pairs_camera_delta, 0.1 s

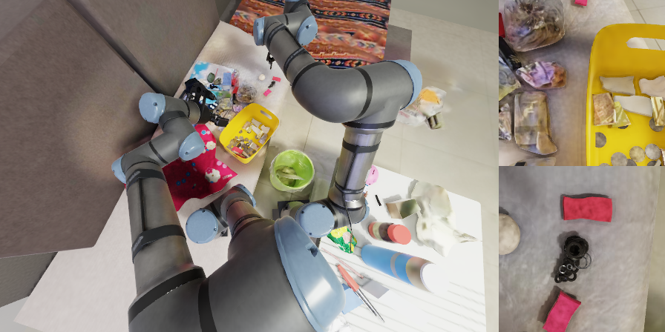R 162 -526 837, -3 29 96, 96 29 -6, 88. L -128 -218 672, 41 -21 89, 81 53 -25, 87. Camera 785, 3 -28 -96

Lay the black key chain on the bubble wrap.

R: position x=-1 y=-1 z=-4 rotation rx=+0.3 ry=+0.1 rz=+0.0 grip=-1 | L: position x=-1 y=+0 z=-1 rotation rx=+0.1 ry=+0.0 rz=+0.0 grip=+1
